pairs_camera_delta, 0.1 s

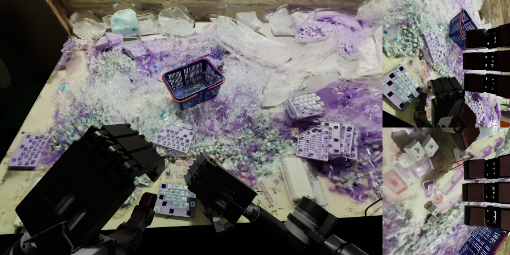R 29 188 578, -86 29 41, -16 -93 33, 27, tips -22 92 161, -36 119 148, -40 140 125, -37 158 99. L -76 110 335, 97 17 17, -7 87 -49, 31, tips -19 -100 155, -34 -129 148, -40 -149 123, -38 -168 97. Camera 619, 2 -53 -85

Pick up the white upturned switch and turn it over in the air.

R: position x=+0 y=+2 z=+3 rotation rx=+0.0 ry=+0.0 rz=+0.1 grip=-1 thumb thumb_x=+0 thumb_y=+0 thumb_z=+0 ring ring_x=+0 ring_y=+1 ring_z=+1 | L: position x=+0 y=+0 z=+0 grip=-1 index index_x=+0 index_y=+0 index_z=+0 middle middle_x=+0 middle_y=+0 middle_z=+0
